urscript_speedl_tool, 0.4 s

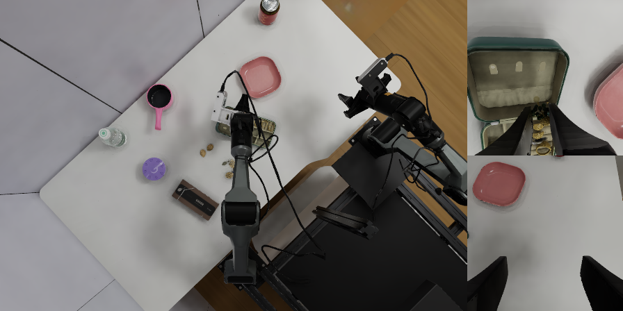R 348 1205 271, -43 78 45, 73 1 68, 68. L 26 1359 205, 0 98 21, 20 -20 96, 17. Camera 1436, 0 100 6, 100 0 0

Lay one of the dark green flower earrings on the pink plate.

speedl(in_tool([0.000, 0.000, 0.000, 0.00, 0.00, 0.00]), a=5) # right
rq_move(90) # right
speedl(in_tool([-0.044, 0.226, 0.083, -0.32, 0.07, 0.55]), a=5) # left
rq_move(230) # left
